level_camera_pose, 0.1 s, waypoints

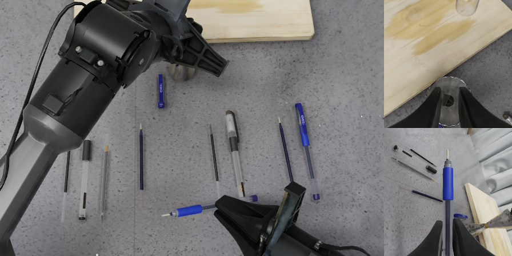R 76 614 91, -76 32 56, 13 -77 62, 9. L 23 586 322, 33 80 51, 84 -1 -54, 14. Camera 718, 5 95 30, 100 -6 0
R519653273424532556513423562009 L506647330533580551584499446014

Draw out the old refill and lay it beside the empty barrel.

R518657276445554563501425566000 L503640325536576555584499446014
